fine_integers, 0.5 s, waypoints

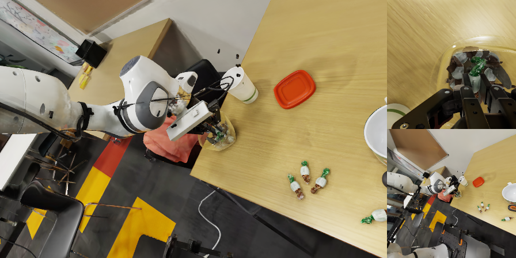R 555 25 59, -1 0 -100, -53 85 1, 16. Camera 229 -514 604, 37 71 -60, 26 -70 -67
55520,2504,5905,8713,-30121,-88,1622

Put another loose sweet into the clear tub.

56061,2477,5657,8779,-30099,-50,34
